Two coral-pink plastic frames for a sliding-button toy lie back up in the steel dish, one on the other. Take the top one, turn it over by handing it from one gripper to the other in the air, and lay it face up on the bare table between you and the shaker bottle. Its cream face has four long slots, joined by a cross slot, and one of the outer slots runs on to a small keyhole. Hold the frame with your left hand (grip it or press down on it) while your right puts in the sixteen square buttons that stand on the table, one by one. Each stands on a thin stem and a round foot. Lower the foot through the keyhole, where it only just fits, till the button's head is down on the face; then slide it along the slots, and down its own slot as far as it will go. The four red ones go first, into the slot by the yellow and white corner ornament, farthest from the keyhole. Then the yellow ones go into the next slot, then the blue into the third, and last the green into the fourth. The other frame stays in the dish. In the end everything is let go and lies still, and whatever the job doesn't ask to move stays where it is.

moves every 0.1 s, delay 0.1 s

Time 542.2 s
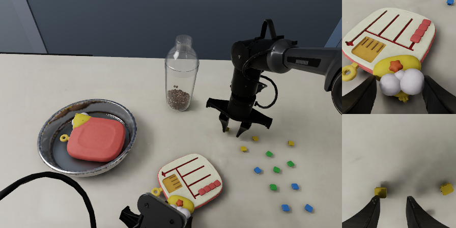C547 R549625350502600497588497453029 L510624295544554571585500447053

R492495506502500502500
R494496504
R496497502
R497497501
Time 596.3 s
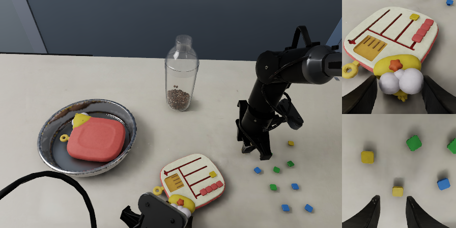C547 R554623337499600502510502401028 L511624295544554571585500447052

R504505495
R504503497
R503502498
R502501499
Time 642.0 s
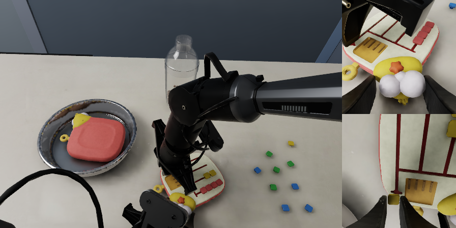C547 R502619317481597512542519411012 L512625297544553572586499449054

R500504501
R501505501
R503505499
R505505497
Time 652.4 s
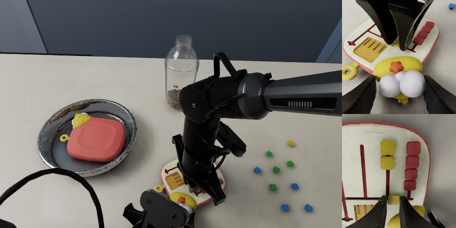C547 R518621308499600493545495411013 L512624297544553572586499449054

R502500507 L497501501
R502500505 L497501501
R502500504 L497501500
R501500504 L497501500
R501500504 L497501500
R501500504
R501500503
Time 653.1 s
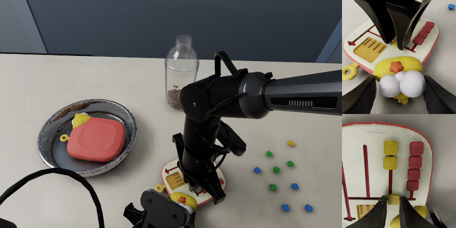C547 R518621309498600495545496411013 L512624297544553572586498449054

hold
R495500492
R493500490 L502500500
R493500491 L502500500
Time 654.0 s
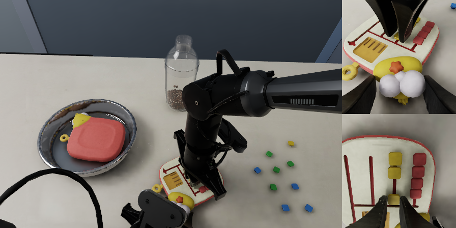C547 R519621311498600497545498411013 L511625297544553573586499449054

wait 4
R508501502
R514501504
R516502505
R517502507
R516502507
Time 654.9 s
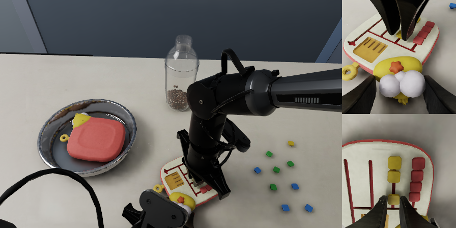C547 R521621312498600496545497411013 L511625297544553572586499449054

R515501507
R513501505
R511501504
R506501502
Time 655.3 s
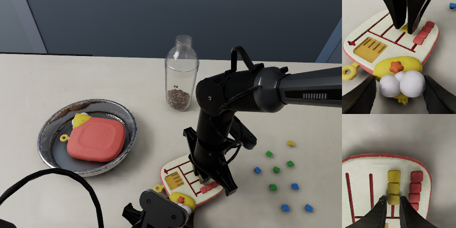C547 R524621313498600496545497411013 L511625297544553572586499449054

R502501500
R501501499500500499514
R500501500500500499510
R501496501500500499507
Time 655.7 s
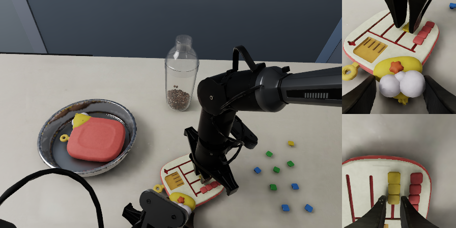C547 R525621314498600496545497411022 L511625297544553572586499449054

R502491501
R511491510500504499500
R520493519501508499500
R529496527501512499506
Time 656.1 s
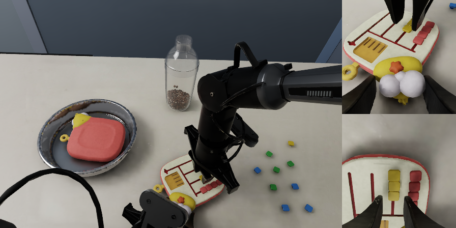C547 R526619315498600496543497410022 L511625297544553572586499449054

R536497531501514498506
R535498529501512498500
R537500527500512498500
R539503525500511498500
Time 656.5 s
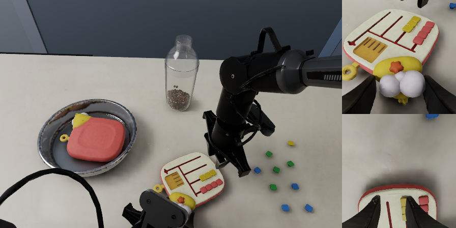C547 R534618324497600498531499405028 L511625297544553572586499449054

R540504523499511498500
R542505522499510498500
R543505521499510498500
R542505519499509498500
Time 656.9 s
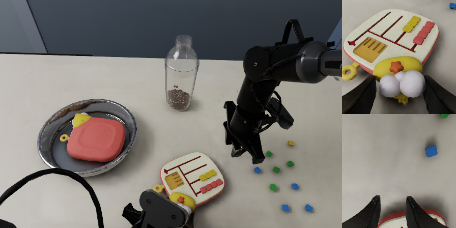C547 R546618331497600499518499402028 L511625297544553572586499449054

R544505517499509498500
R545505516499509498500
R544505514499509498500
R545506512499509498500
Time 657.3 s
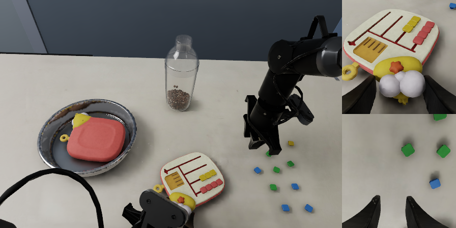C547 R558618337497600500506500400028 L511625297544553572586499449054

R547506511499510498500
R543506509499509498500
R544505507499509498500
R541505505499509498500
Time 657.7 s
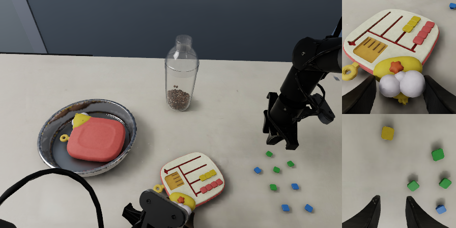C547 R571619341498600501495501400028 L511625297544553572586499449054

R539505503499508498500
R528505501499505498500
R524505500499504499500
R522505501499504499500
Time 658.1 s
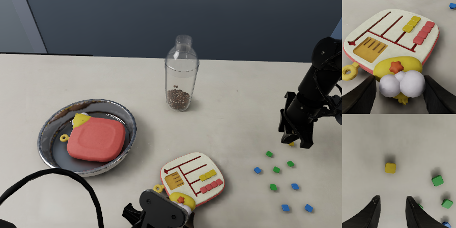C547 R582619343499600501486501401028 L511625297544553572586499449054

R522505501499504499500
R520504501499504499500
R515504500499503499500
R510507499
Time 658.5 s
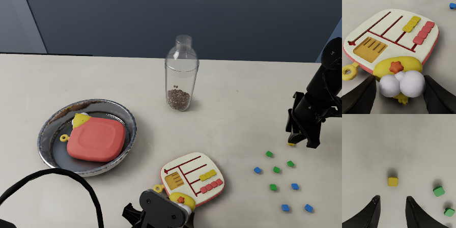C547 R586619343499600502481501402028 L511625297544553572586499449054

R507510499
R506513499
R506514500
R506513499
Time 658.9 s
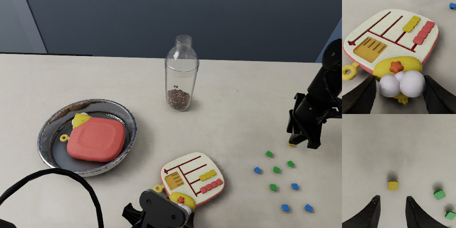C547 R587621343499600501481501402028 L511625297544553572586499449054

R506511498
R506509498
R506507497
R506507497
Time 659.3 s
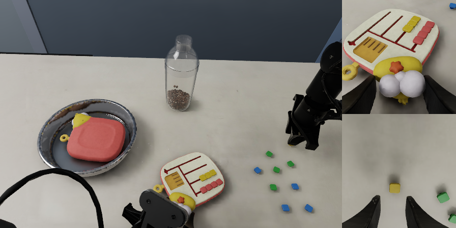C547 R587622344499600502480501402028 L511625297544553572586499449054

R506507498
R506506498
R505505498
R503503499
R502502499
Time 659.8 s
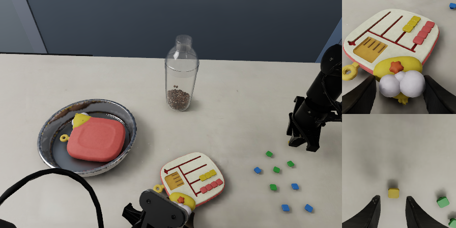C547 R588623343500600501480500402028 L511625297544553572586499449054

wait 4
R500504501
R501508501
R500507501
R500504500
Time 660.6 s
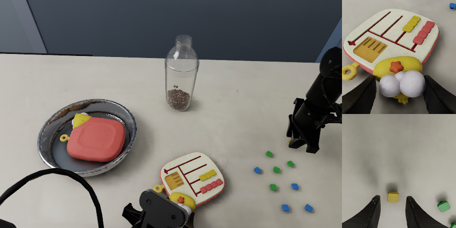C547 R588625343500600500480500402028 L511625297544553572586499449054

R500501500500500500472
R500500500500500500472
R500500500500500500486
R500500500500500500488
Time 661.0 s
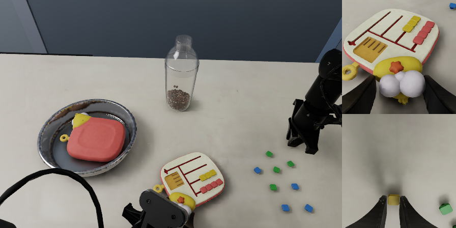C547 R588626343500600500480500402012 L511625297544553572586499449054

R500500500500500500488
R500500500500500500488
R493491501500498500490
R486483502501496501490
R473482504502493502490
R461483507503490502490
R458486508504490503490
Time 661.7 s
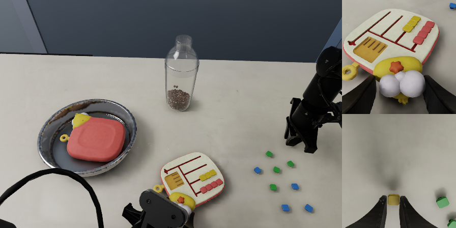C547 R584624343500600501486501401012 L511625297544553572586499449054

R454487506504490503490
R453487504504490504490
R453488504505491503490
R452489501505491504490
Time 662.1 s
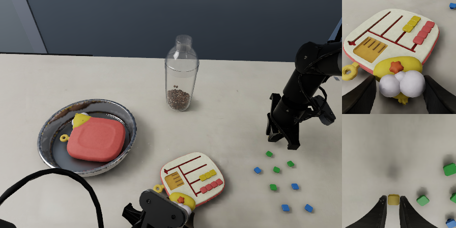C547 R570622344497600503498503400012 L511625297544553572586499449054

R451489499505491504490
R451490498504491504490
R450490496504491504490
R450490494504491504490
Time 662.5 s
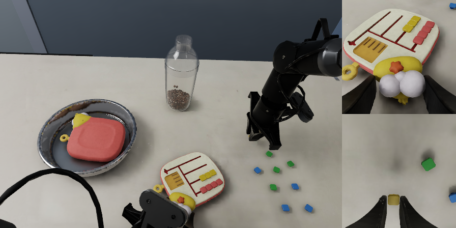C547 R556621343494600505509505401012 L511625297544553572586499449054

R450489493504491504490
R451489490504491504490
R451490488504492504490
R452490486504492504490
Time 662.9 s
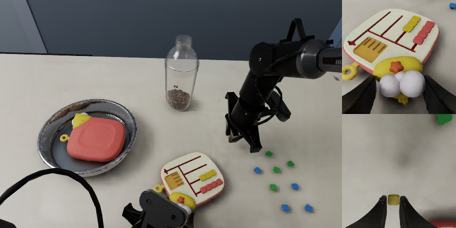C547 R544619340492599507520508402012 L511625297544553572586499449054

R453491484504493504490
R453492483504493504490
R455492483504493504490
R456493480503493504490
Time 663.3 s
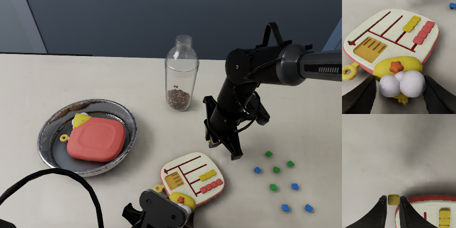C547 R530619335489599509530512405012 L511625297544553572586499449054

R456493478503493504490
R459494479503494504490
R462494479503495504490
R466494480503495504490
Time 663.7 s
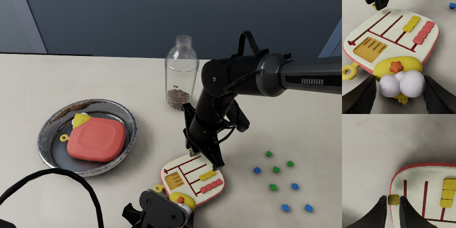C547 R517619328486598510539515409012 L511625297544553572586499449054

R470494482502496504490
R474494484502497504490
R481494489501498503490
R484495491501500503490
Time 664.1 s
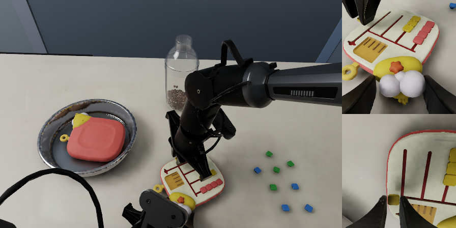C547 R510619323484598511544517412012 L511625297544553572586499449054

R486496492
R486496492501501503490
R487497491
R487497491
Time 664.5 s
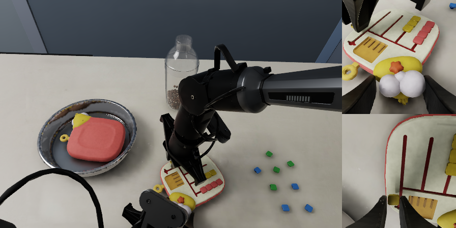C547 R507619321483598512544518412013 L511625297544553572586499449054

R487497492
R487498492
R490498494
R492497495
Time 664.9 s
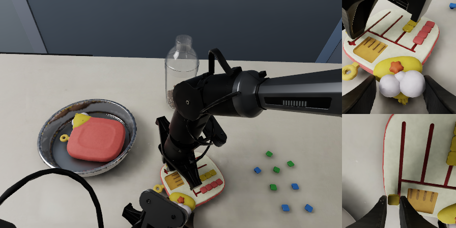C547 R505619319482598512544519412013 L511625297544553572586499449054

R494498496
R495498496
R495498497
R495497497
R496497497
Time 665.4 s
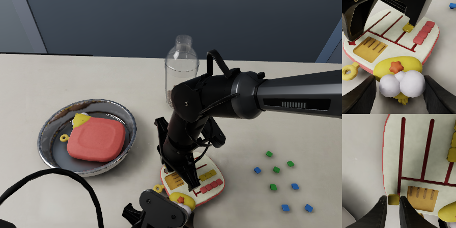C547 R504620319482598512544519412013 L511625297544553572586499449054

R497498498
R498498500
R499498500
R499498501
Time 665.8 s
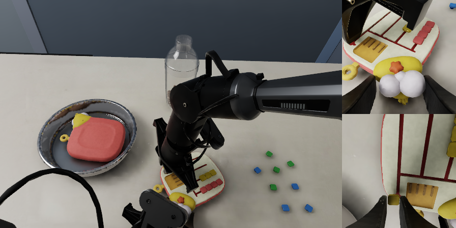C547 R504619318481598512543519412013 L511625297544553572586499449054

R499498501
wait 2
R498499500
R495501499
R496502499
R497503499
R499504500
R501505500
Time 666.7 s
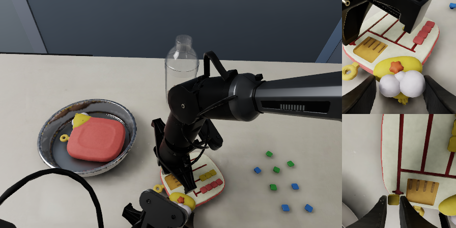C547 R502619318481597512543520412013 L511625297544553572586499449054

R503506498
R505506495
R507506494
R507504494
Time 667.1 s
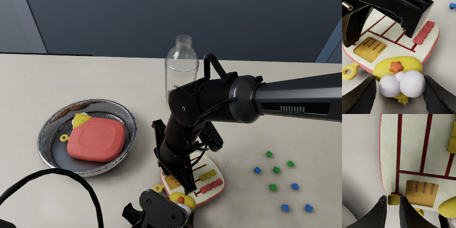C547 R503620317481597512543520412013 L511625297544553572586499449054

R506503496
R505503496
R504504497
R503506498
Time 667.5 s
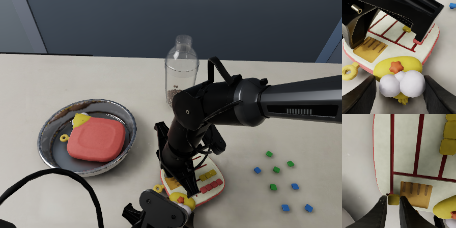C547 R504620316480597513542520412013 L511625297544553572586499449054

R503506498494499494490
R502506499489499488490
R503506500485499484490
R506507499484499481490
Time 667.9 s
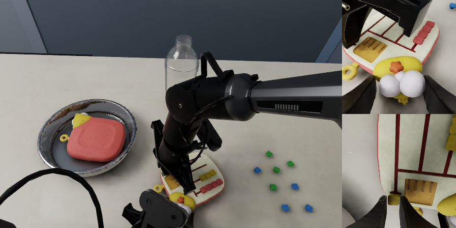C547 R502620317484598508543514411013 L511625297544553572586499449054

R510507500489498486490
R512506501493499491490
R513506501496499495490
R512506502498499496490
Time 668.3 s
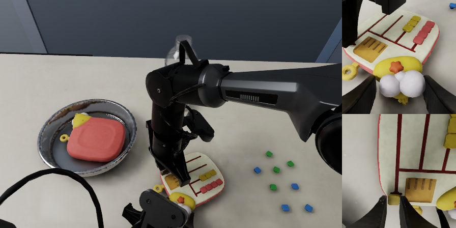C547 R502620317495600497545500411013 L511625297544553572586499449054

R511506502498500496490
R509506502498499497490
R509506501498499497490
R508506501498499497490
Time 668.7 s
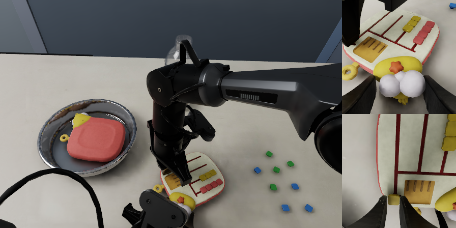C547 R503620318496600497545499410013 L511625297544553572586499449054

R508506501498499497490
R507505501
R505504501
R504502501
